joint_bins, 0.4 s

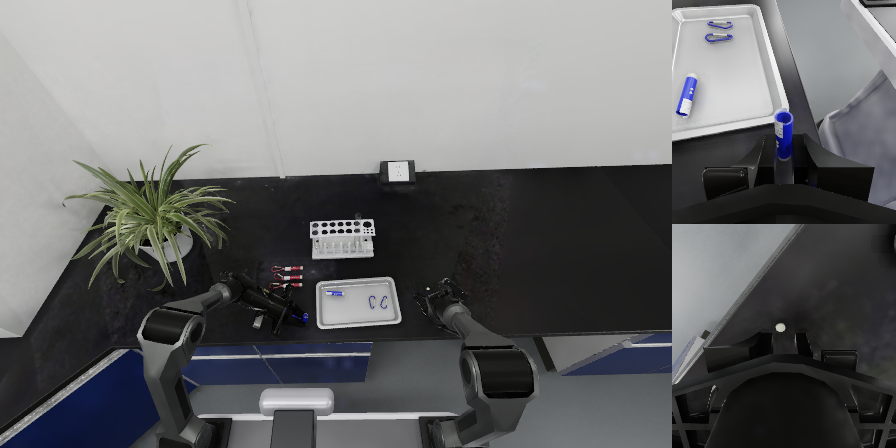R joints 1 97 -44 -21 33 65, 300 -336 26, 21 -20 -96, 74 67 3, 20. L joints -11 117 -61 -60 61 -52, 296 71 45, -16 -74 -65, -98 17 5, 12. Camera -56 -58 921, 63 2 -77, 0 -100 -3

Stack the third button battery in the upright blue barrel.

128 137 128 128 127 129 62 128 128 128 128 128 128 0
